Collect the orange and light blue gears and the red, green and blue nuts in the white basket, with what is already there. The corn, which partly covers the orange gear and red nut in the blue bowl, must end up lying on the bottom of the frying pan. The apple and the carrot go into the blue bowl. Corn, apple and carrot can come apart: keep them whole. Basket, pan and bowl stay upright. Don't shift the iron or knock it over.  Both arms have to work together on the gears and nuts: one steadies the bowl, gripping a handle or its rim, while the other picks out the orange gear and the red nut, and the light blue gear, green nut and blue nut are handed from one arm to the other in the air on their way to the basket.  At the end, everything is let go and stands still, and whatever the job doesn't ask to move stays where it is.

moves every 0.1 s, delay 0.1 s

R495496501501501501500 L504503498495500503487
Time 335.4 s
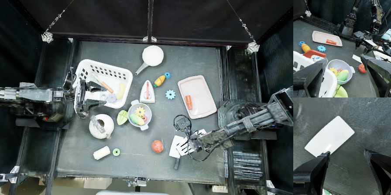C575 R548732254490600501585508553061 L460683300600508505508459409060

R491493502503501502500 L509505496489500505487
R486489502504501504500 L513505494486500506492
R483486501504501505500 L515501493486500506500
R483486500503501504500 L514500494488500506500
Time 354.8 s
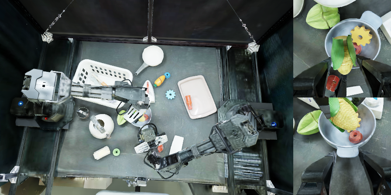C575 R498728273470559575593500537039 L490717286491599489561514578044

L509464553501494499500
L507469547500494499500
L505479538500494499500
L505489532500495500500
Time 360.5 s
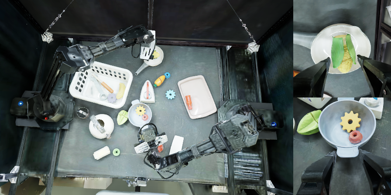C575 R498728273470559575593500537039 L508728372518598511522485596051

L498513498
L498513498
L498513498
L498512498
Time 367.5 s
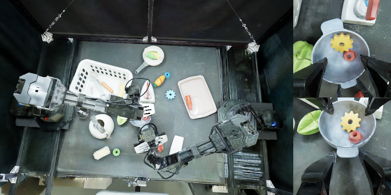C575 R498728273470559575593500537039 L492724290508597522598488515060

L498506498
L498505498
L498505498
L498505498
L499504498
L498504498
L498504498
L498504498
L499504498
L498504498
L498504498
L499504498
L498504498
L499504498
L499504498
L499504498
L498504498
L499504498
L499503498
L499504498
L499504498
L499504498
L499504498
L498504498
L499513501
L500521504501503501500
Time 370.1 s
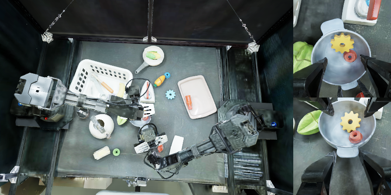C575 R498728273470559575593500537039 L492725290508597522598488514060

L499524505501503501500
L499520505
L498518505
L499515505
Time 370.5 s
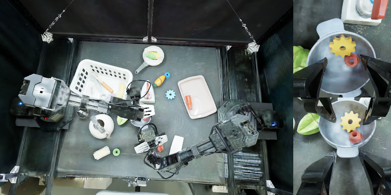C575 R498728273470559575593500537039 L492731291509597522599488512060

L499514506
L499513505
L498513504
L498513505
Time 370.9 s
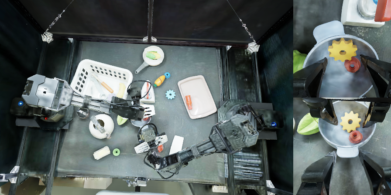C575 R498728273470559575593500537039 L493734292509597522599488511060

L498511504
L498508505500500501492
L498507504500500501492
L498505504500500501484
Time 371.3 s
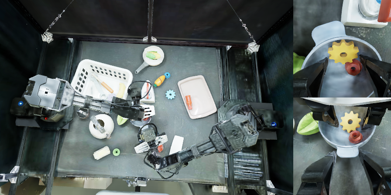C575 R498728273470559575593500537039 L493736292510597522599488511055

L497505503501500502484
L497505503501500502484
L500500500500500500492
L500500500500500500492
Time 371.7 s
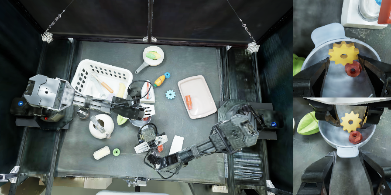C575 R498728273470559575593500537039 L493736292510597522599488511051

L500500500500500500492
hold
L498488497
L497474494
L497460491
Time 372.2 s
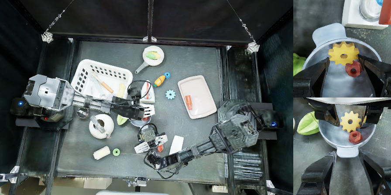C575 R498728273470559575593500537039 L492735292508597522599489512051

L499451488
L498446491500503499490
L497443495499505499490
L485441505499505500490
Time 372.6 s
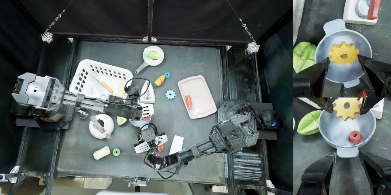C575 R498728273470559575593500537039 L490721290508597522599490511051

L473442513499505500490
L467447518498504501490
L463453522498503502490
L464471520499504503490
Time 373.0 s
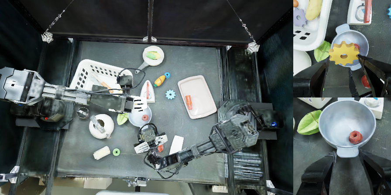C575 R498728273470559575593500537039 L482701294508598519599491505051

L467485518499504503490
L469500516498504503490
L470510516498504503490
L471518516498504503490
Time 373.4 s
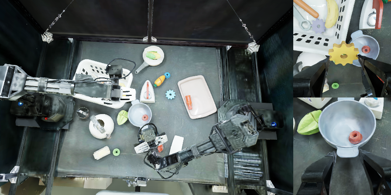C575 R498728273470559575593500537039 L470696300506598517600494499051

L471523516497505503490
L471526516497506503490
L479520512498504502490
L479520511498503502490
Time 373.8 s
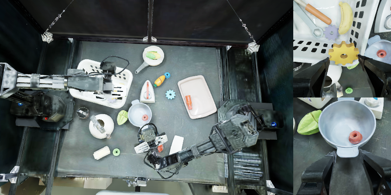C575 R498728273470559575593500537039 L461704306503599514600497493051

L475523512497505503490
L471527516497505503490
L478521512498503502490
L479521511497503502490
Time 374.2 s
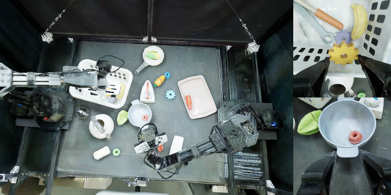C575 R498728273470559575593500537039 L452711310502599510599500488051

L475523512496504502490
L471527516496503502490
L477521512497501502490
L479520510496503502490
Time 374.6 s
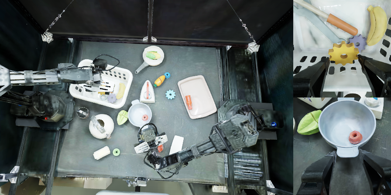C575 R498728273470559575593500537039 L444718315500600506599501483051

L479521509495504501490
L479521511496503501490
L485515507497501501490
L490514504498502501490
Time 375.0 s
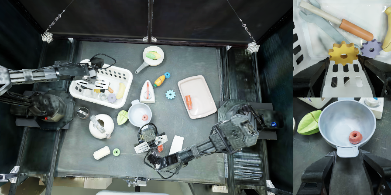C575 R498728273470559575593500537039 L437724319500600502598501479051

L492515502498503501490
L493513501498502501490
L495513501
L496514500
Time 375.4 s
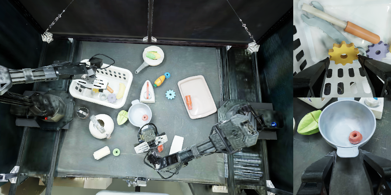C575 R498728273470559575593500537039 L435727320501600501597500476051

L497514499
L497514499
L496514499
L497514499
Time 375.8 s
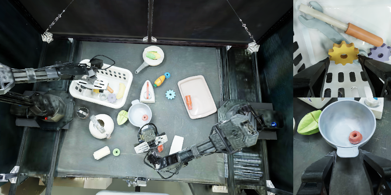C575 R498728273470559575593500537039 L435730320501600500597499476051

L496512499
L496509499499500502514
L497507499499500502510
L496506499499500502508
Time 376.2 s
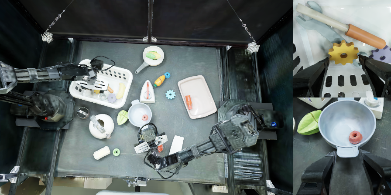C575 R498728273470559575593500537039 L435732320501600500597499476056

L497505499
L496505499
L497505499
L497505499
L497505499
L497505499
L497505499
L497505499
L497505499
L497505499
L497505499
L497505499
L497505499
L497505499
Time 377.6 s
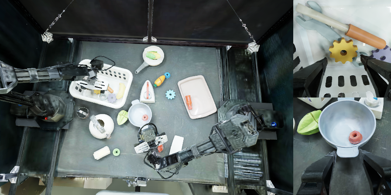C575 R498728273470559575593500537039 L435733320501600500597499476060

L497504499
L497504499
L497504500
L498503500
L498503500
L497503499
L497503499
L498503500
L497503499
L497503499
L497503499
L498503500
L498503500
L498503500
L498502500
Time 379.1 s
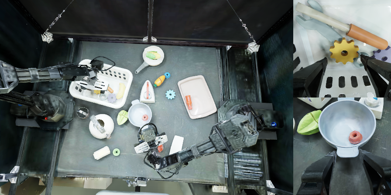C575 R498728273470559575593500537039 L435733320500600500597500477060

L498502500
L498487500
L498472500
L513459494500507499500
L528454489501513497500
L539456482501519496500
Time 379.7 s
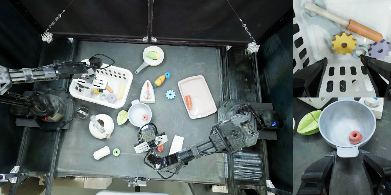C575 R498728273470559575593500537039 L436724319499600499596501473060

L545458477501522496500
L548460476500523495500
L548462475500523496500
L547464476501523495500
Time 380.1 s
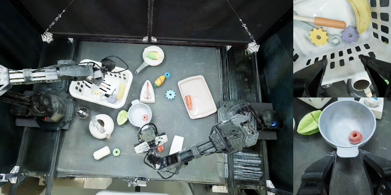C575 R498728273470559575593500537039 L450710311503600500586497449060

L545465476501523495500
L540472479501523495500
L534480482500523495500
L533488483500522494500
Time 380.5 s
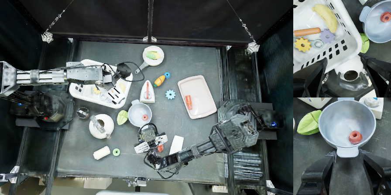C575 R498728273470559575593500537039 L463700304508600499568494427060

L532494483501522493500
L533501482501522493500
L532505483501522492500
L531510484501522492500
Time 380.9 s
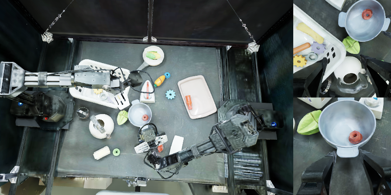C575 R498728273470559575593500537039 L473700299513599496546491412060

L530512484501522492500
L530512483502522491492
L529513484502522491492
L529513483502522491488
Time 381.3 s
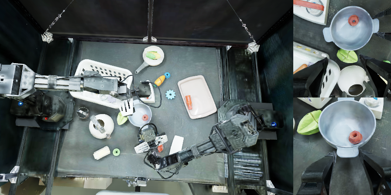C575 R498728273470559575593500537039 L481706294519598493519490402055

L528515483502521491491
L527514484502521490495
L526515485502521490500
L518516488503521490500
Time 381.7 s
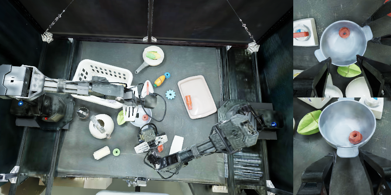C575 R498728273470559575593500537039 L490712290527596490491492401045

L510518491503521491500
L505518494502515492500
L503517495501509495500
L502514497501506496500
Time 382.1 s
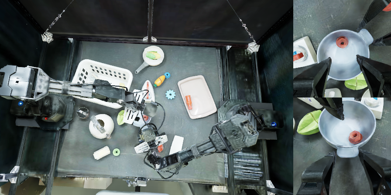C575 R498728273470559575593500537039 L493719288533593486468497405045

L502511498501505497500
L502510498500504497500
L502506497500502498500
L502505498
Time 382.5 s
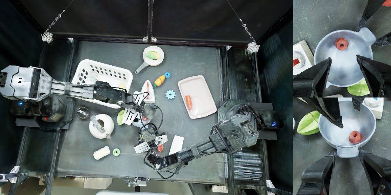C575 R498728273470559575593500537039 L493723287535592485462499407045

L501506499
L501507498
L501506498
L501503498
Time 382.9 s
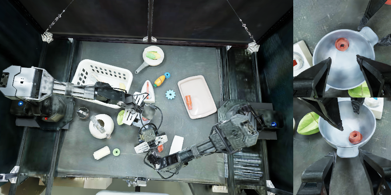C575 R498728273470559575593500537039 L493726287535592485462499407045

L502500498
L501499498
L501499498
L502499498
L502499498
L502499498
L501499498
L502498498
L502498498
L502498498
L502498498
L502498498
L502498498
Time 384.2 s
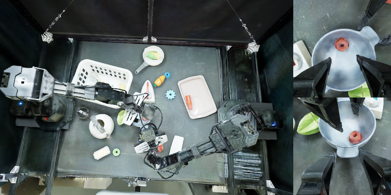C575 R498728273470559575593500537039 L493727287535592485462499407045

L501499498
hold
L501507500
L502515501
L503520500
L505519498
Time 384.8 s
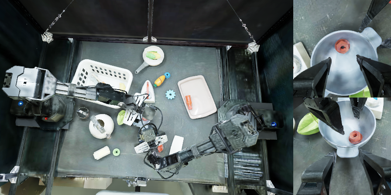C575 R498728273470559575593500537039 L494729287536592485462499408045

L505517497
L505513498
L504509498
L505506497
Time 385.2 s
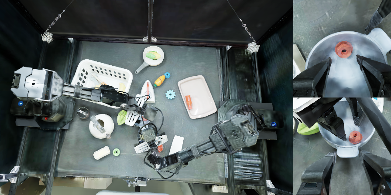C575 R498728273470559575593500537039 L495736287535592485463499407045

L505505497
L506505496
L506506497
L506504498
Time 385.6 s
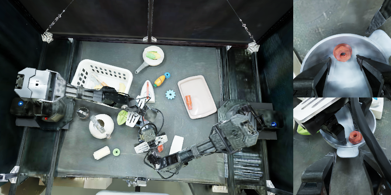C575 R498728273470559575593500537039 L496738286535592485462499407045

L505504499500500499492
L503504499500500500492
L502504499500501500484
L501504498500501500484
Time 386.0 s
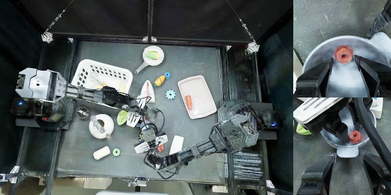C575 R498728273470559575593500537039 L497738286536592485462499407035

L501504499500500501484
L500504499500500501492
L500504499500500501492
L500504499500500501492
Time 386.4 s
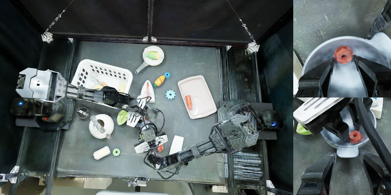C575 R498728273470559575593500537039 L497738286536592485462499407033

L500504499
L501503499
L500503498
L500503499
L501503499
L501503499
L500504499
L500504499
L501503499
L501503499
L501503499
L501503499
L500504499
L498498499
L496492501
L494488501
L493483502
R503502501 L494479502
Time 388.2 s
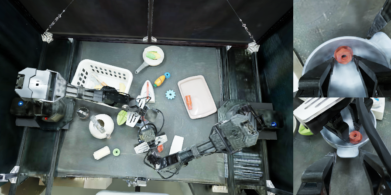C575 R497727273469558575592500538039 L495737286534593484461499408033

R503501501 L495477503
R503502500 L494477504
R503501500 L494477504
R503502500 L496482505
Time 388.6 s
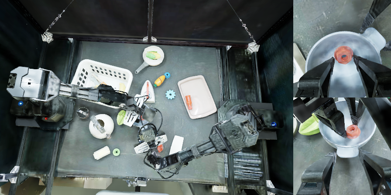C575 R497727273468558575592500539039 L493732286534593484461499408033

R503502501 L496482504
R503502500 L495481505
R503502500 L494478505
R503502500 L494478505
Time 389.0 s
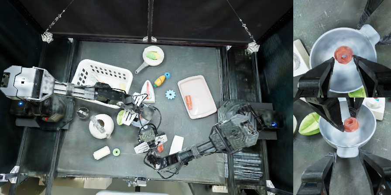C575 R497727273468558575592500539039 L492727287534593484461499408033

R503502500 L494478505
R503502500 L496482504
R503502500 L497482504499495500490
L497480504498492502490
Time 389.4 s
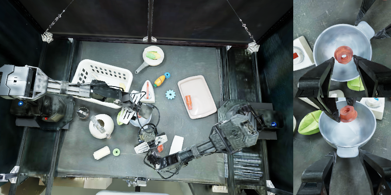C575 R497727273469558575592500538039 L490722288534593484462498408033

R502501501 L500476504498490502490
L502474503498489501490
L503479503499493500490
L501479504499493500490
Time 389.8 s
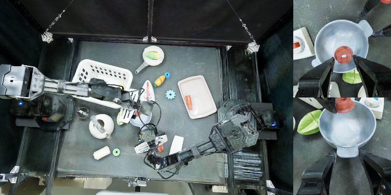C575 R498727273469558575593500538039 L488718289531594486473494404033

L498478505498491500490
L498477505498491500490
L497477506499491500490
L496478508499490501490
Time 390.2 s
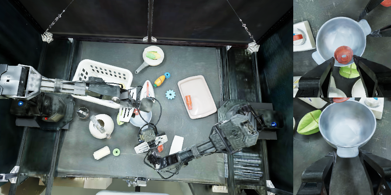C575 R498727273470559575593500538039 L486714289528595487482492402033

L495477509499489501490
L495477509498488501490
L497481507499492500490
L497481508499492500490
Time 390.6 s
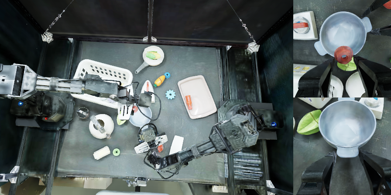C575 R498727273470558575593500538039 L483710291526596489495490401033

L495481508499491500490
L493479509499489501490
L495482508499491500490
R500500501500500500522 L495484508500491500490
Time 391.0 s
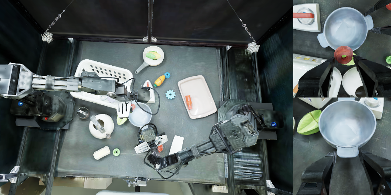C575 R498728273470558575593500538039 L481706293523597490505488401033

R500500500500500500522 L494484508499491500490
R500499499500500500514 L491486510499490500490
R500498498 L489488512499488501490
R499497498 L491491510500491501490
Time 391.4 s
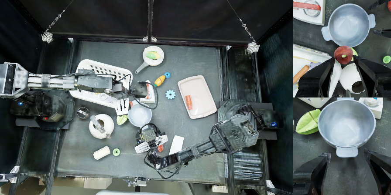C575 R498728273470559575593500537059 L478703295523597491516487402033

R501494493 L489496509500492501490
R502490489 L488499508500491501490
R503487484 L487500510499490502490
R502484483498497500500 L487502510499490502490
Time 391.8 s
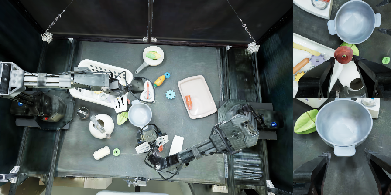C575 R500727273472558576593499536059 L474703297521597493527487404033

R500481485497496499500 L487504510499489502490
R498479488496494497500 L487505509500489502490
R496478491495493495500 L488506508500489502490
R496483493496494497500 L492504507500493501490
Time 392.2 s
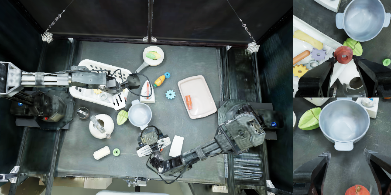C575 R501722269471562573591495540059 L470705300518598494539487409033

R491487493496494498500 L492503508500492501490
R487489491495493496500 L491505508500491501490
R484492489495492495500 L490506509499490502490
R481492489494492496500 L489506509499490502490
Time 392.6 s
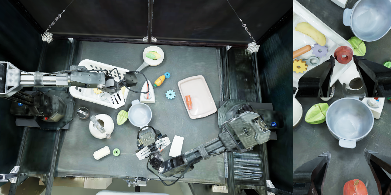C575 R499720267469567568587491548059 L467707302517598495547488413033

R480495489494492497500 L488507509500489502490
R480497488494492496500 L488507508500489502490
R485499491496495497500 L492504507500492501490
R486501491496494497500 L492504507500492501490
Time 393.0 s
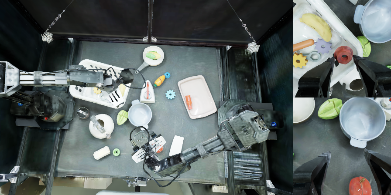C575 R494718263467573560582490557059 L464710304514599496558488419033

R484502491496493496500 L490505508500491501490
R481502489495492495500 L488507509500490502490
R481502489495492495500 L488507509500489502490
R485502492496494497500 L491505507500492502490
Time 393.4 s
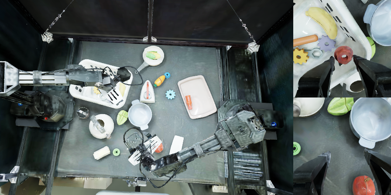C575 R490718260467578554576487564059 L461713306512599497566489426033

R485501492496494497500 L491505506500493501490
R483501490496492497500 L490507508500491502490
R481501489495492496500 L490507509500489502490
R480501489495492496500 L488508509500489502490
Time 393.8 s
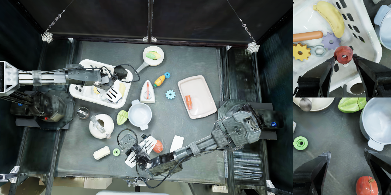C575 R486719258467582548569486571059 L458715308510599497573491433033

R485501492496494497500 L491506507501493502490
R485500492496494498500 L491505507501493501490
R483500491495492497500 L490506507500491502490
R481500489495491497500 L488508508500489502490
